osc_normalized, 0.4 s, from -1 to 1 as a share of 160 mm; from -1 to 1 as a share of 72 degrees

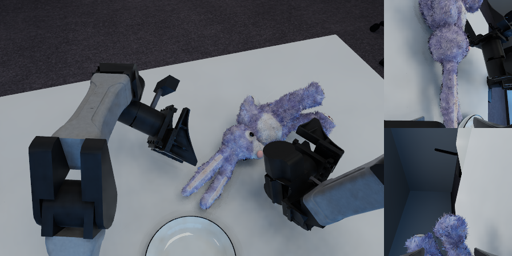R 347 -300 101, 46 -88 -7, -9 3 -100, 74. L 357 -2 89, -33 -78 -53, -64 -23 73, 74. Camera 4 76 645, 61 -16 -78, -26 -97 0

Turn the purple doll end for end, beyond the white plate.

done
